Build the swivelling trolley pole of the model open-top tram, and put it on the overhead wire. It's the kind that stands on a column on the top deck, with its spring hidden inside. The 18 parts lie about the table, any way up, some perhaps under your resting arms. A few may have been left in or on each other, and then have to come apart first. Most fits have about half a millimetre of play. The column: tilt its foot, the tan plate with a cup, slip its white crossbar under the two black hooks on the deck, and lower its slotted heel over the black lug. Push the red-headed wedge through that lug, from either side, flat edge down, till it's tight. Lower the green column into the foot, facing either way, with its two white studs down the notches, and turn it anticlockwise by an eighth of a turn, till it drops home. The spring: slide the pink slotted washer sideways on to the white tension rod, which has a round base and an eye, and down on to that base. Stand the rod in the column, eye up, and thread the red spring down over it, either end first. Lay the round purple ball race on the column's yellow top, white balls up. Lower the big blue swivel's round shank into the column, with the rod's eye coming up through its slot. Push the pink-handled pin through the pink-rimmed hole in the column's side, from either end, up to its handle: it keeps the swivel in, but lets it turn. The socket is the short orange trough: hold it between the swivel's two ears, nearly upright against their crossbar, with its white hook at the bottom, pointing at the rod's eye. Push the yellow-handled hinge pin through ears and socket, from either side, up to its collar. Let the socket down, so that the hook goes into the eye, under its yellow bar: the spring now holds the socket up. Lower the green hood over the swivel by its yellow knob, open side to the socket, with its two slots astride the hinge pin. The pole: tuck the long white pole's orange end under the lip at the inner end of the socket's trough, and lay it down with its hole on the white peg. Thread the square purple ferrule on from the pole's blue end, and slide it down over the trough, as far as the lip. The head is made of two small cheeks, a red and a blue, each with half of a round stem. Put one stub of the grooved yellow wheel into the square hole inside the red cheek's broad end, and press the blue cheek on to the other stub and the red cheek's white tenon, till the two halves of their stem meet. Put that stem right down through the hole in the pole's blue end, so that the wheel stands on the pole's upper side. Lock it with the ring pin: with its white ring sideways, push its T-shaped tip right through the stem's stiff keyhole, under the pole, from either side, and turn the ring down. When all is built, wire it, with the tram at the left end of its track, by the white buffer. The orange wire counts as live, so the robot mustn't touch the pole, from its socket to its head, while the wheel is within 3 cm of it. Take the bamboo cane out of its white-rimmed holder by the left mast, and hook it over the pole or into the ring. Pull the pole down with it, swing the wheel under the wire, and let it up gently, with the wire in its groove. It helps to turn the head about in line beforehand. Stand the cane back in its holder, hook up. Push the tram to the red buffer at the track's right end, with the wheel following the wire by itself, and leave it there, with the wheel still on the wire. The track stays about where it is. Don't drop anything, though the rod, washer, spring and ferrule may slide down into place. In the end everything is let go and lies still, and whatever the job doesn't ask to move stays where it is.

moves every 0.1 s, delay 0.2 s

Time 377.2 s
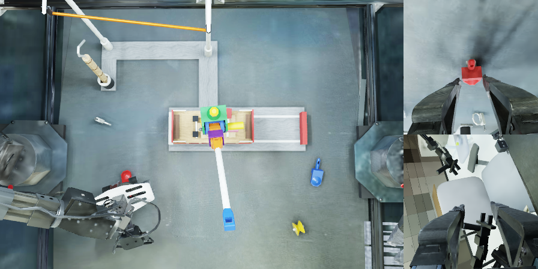C585 R567629216431545443528589536032 L445711238491596526405499468025

L500500499500501500475
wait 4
R495514494502495502500 L500493499
R490527488504491505500 L500486499
R486547481506487507508 L501477499
R485560477507486509508 L503470498
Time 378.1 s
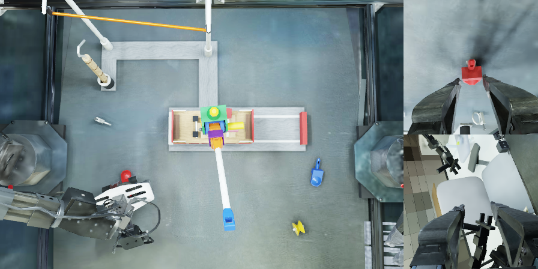C585 R566631215431544442524589539032 L444711239490596527405499468025

R486568478508488509508 L519475491490497488490
R487571480509491509500 L535482484480494477490
R491573485512494508506 L554484478475493468490
R494575490515496508505 L562484476475493466490
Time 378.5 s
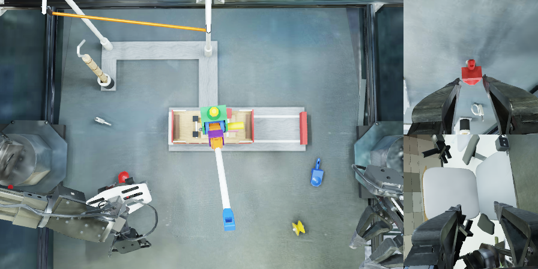C585 R560650208436542435505586550042 L447704237496598521406503467025

R500576497522497508506 L566480473476494465490
R503576504526498507500 L568476473477493465490
R509572509533495507500 L569472475478492464490
R510562512533494507500 L568469477479492464490
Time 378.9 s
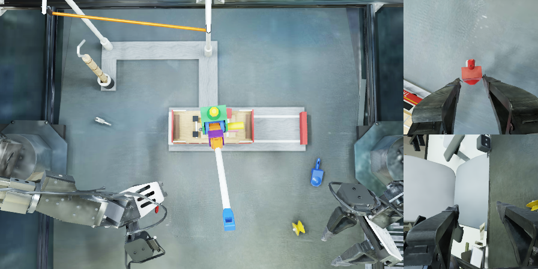C585 R557674205435548441492572568049 L468699228534594493415527455025

R509543512526496504500 L544480487487494477490
R511537513527495503500 L544477489487493476490
R511537515532493503500 L551471486484491471490
R508534513534490505500 L559460484482490463490
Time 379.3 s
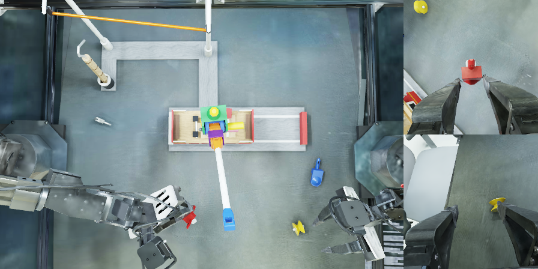C585 R559693208433561457480541589049 L487691220565573479432545442025

R505526509533489506500 L558457485483489462490
R497520504520493504500 L555451484484489460490
R491515498507497502500 L552447485486488458490
R492509498 L544446488487487458490
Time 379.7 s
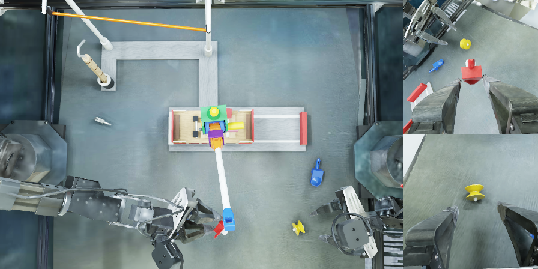C585 R561704212434571476467502595049 L506682215590538478459553426025

R495502499 L537445489488487458490
L527450492489488462490
R500498499 L519456495491489466490
L510469498494493478490
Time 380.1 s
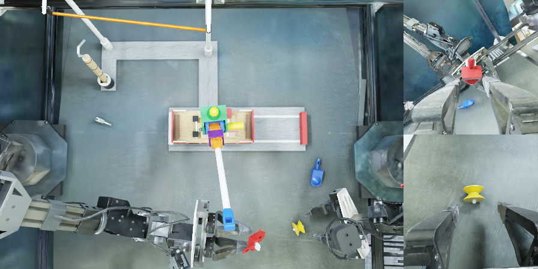C585 R559707211434571478466498594049 L521668211599490490497553415025

L504479499497497488490
L501485500498499495490
L501488500499500497490
L500488500499500497490
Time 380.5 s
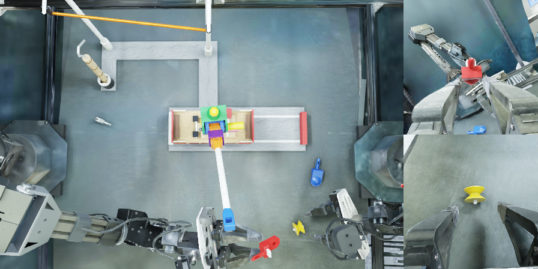C585 R559707211434571477466498594049 L525661210595469498514547413025

L500488500499500497490
L500489500499500497490
L500491500
R501501502 L500493500
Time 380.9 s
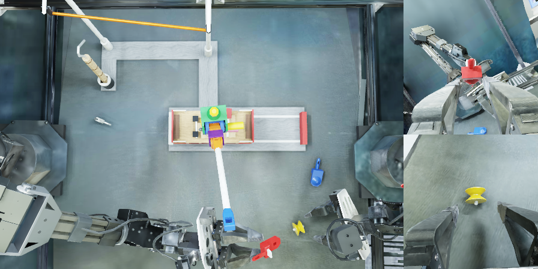C585 R559706211433571476465499594049 L525660210595468499515546413025

R500501502 L500495500
L499495501
L499496501
L500498501
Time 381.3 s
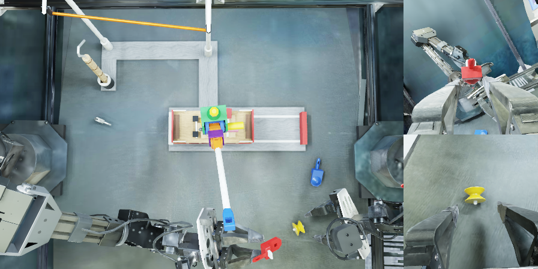C585 R559706211433571476466499594049 L525659210594467499515546412025

hold
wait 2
R498504499500500502500
R495508498
R493511496500500503500
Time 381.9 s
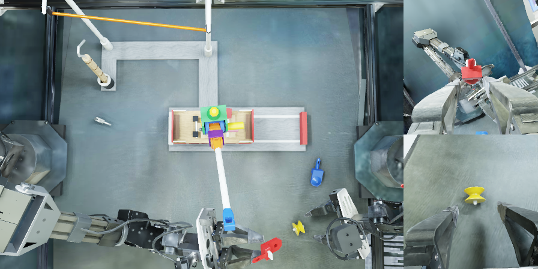C585 R559706211433571476466499594049 L525658210594466499515546412025

R493511496500500504500
R495507497501499503500
R495505497
R495506498
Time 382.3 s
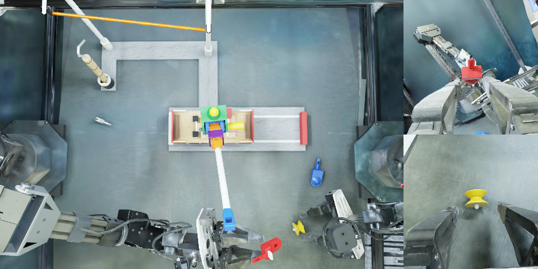C585 R557710210431569476468500595049 L525658210594466499515546412025

R494505498
R493504497
R492502495
R492502496
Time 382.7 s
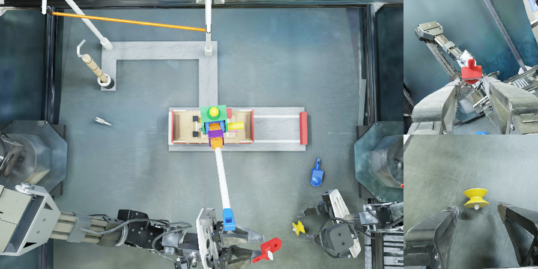C585 R556712210431569477466498594049 L525658210594466499515546412025

R494500496
R495498496
R496497496
R496497497
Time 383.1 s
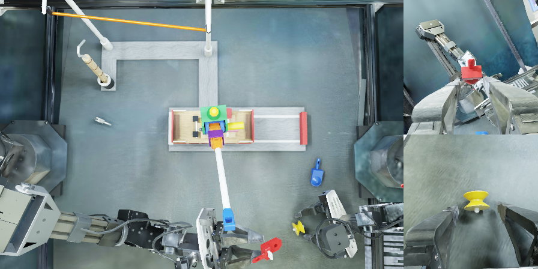C585 R555714209431569477466498594049 L525658210594466499515546412025

R496497497
R496497497
R497498498
R499499499
hold
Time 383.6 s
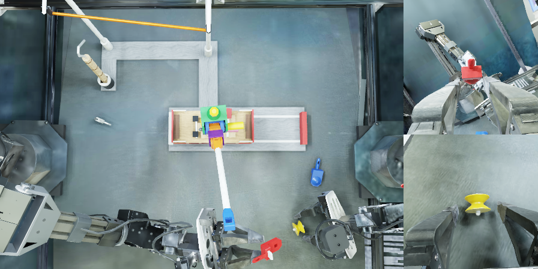C585 R555713209431568476466498594049 L525658210594466499515546412025

hold
hold
R500500499500500500460
R500500499500500500460
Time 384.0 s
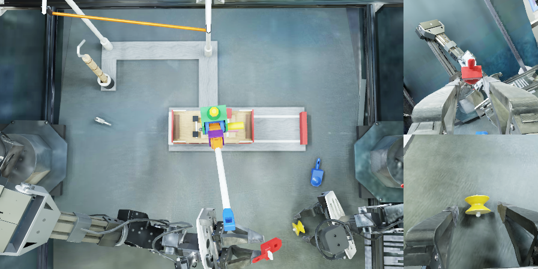C585 R554713209431568476466498594049 L525658210594466499515546412025

R500500500500500500463
R500500500500500500470
R500500500500500500470
R500500500500500500470
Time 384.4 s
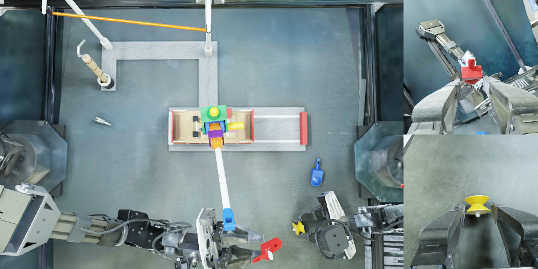C585 R554713209431568476466498594032 L525658210594466499515546412025

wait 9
R500493500
R500486500
R500477499
R500472498
R499470497486510499490
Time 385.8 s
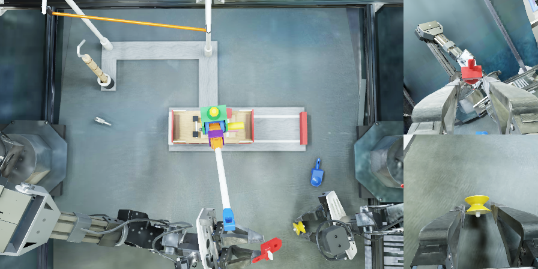C585 R554710209431568477466497594032 L525658210594466499515546412025

R499471496475520497490
R495471496470525497490
R493468494468525498490
R490466493467524498490
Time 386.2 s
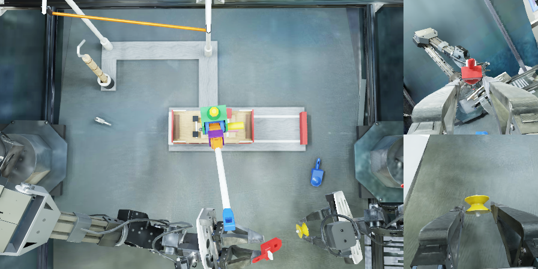C585 R553701209428565477482514597032 L525658210594466499515546412025

R488464493467524498490
R487463493467523497490
R487463494467523497490
R487463495467523497490
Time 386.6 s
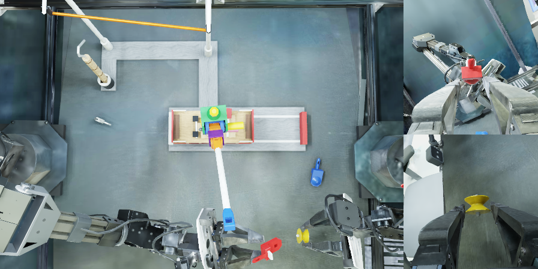C585 R550691208422558476513552584032 L525658210594466499515546412025

R487461495466523497490
R487460495465522497490
R487460495465521496490
R487461496466520496490
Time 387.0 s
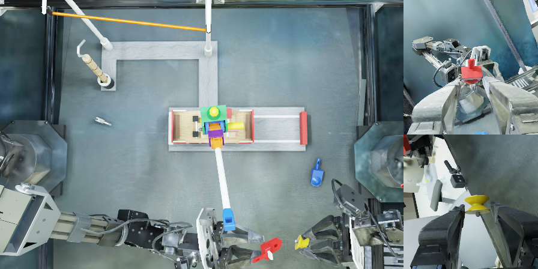C585 R546679206418552477537580548032 L525658210594466499515546412025

R487460497466519496490
R488460498465519496490
R487460499465519496490
R484463502465520496490
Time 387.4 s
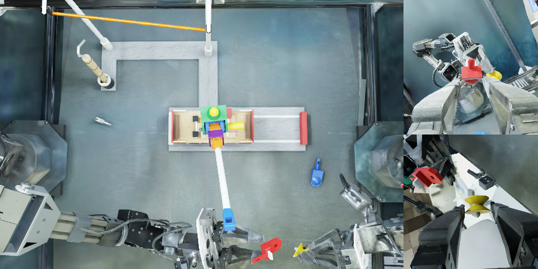C585 R543666205415547478548588499032 L525658210594466499515546412025

R480465505466520495490
R477471509468522495490
R475477512469524494490
R481490509479517496490
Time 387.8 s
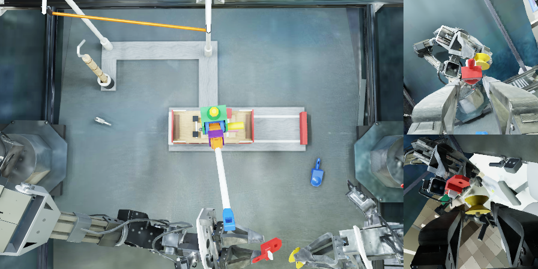C585 R537655206412544481547572449032 L525658210594466499515546412025

R487499505489508498490
R491504503496502500490
R492504502
R495503501
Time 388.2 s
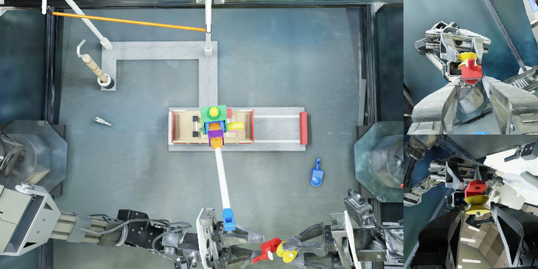C585 R532653209411545488537554424032 L525658210594466499515546412025

R498504500
R499503500
R499502499
R499503500
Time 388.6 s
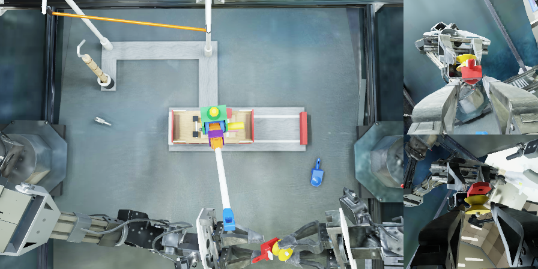C585 R530653210411544488536553423032 L525658210594466499515546412025

R500503499
R500502500
hold
hold
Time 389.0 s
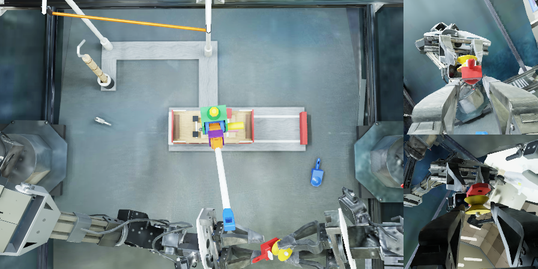C585 R530653210411544488537554424032 L525658210594466499515546412025

hold
hold
R501499498500501500490
R501498496
R502496494500502500490
